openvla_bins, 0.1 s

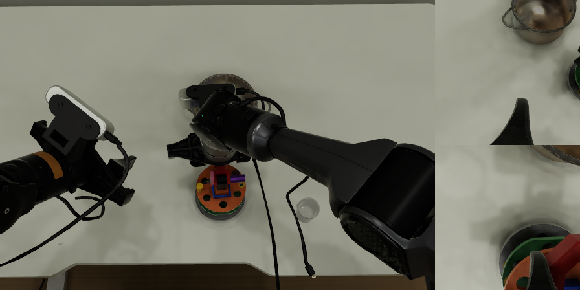R 2 15 829, -1 24 97, 99 -11 3, 46. L -152 8 683, 41 -21 89, 79 57 -23, 58. Camera 885, 0 -37 -93

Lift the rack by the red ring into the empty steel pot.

129 129 123 135 127 129 113 128 128 128 128 128 128 149
